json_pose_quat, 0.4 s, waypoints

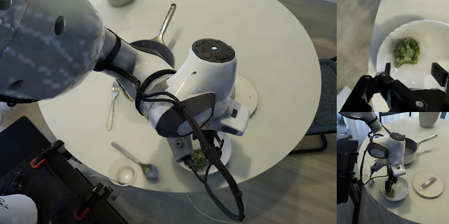R 474 -272 79, -8 -16 -98, 49 85 -18, 68. Camera 273 -321 671, 35 30 -89, 65 -76 0
{"arm": {"position": [0.474, -0.272, 0.079], "rotation": [0.021, -0.255, -0.963, 0.086], "gripper": 0.068}}

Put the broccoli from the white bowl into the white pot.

{"arm": {"position": [0.466, -0.278, 0.034], "rotation": [0.022, -0.256, -0.963, 0.086]}}
